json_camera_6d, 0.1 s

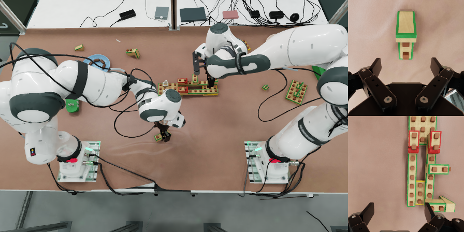R 188 -196 1073, 2 42 91, -2 -91 42, 88. L -81 97 1072, -22 51 83, 46 81 -38, 87. Camera 1087, -2 -42 -91
{"right": {"position": [0.188, -0.196, 1.073], "rotation": [-0.999, 0.030, 0.011, -0.023, -0.908, 0.418], "gripper": 0.088}, "left": {"position": [-0.081, 0.097, 1.072], "rotation": [0.863, -0.298, 0.408, 0.457, 0.805, -0.378], "gripper": 0.087}}

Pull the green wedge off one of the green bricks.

{"right": {"position": [0.188, -0.196, 1.073], "rotation": [-1.000, 0.030, 0.010, -0.023, -0.908, 0.418], "gripper": 0.088}, "left": {"position": [-0.083, 0.099, 1.075], "rotation": [0.864, -0.298, 0.406, 0.456, 0.805, -0.379], "gripper": 0.085}}
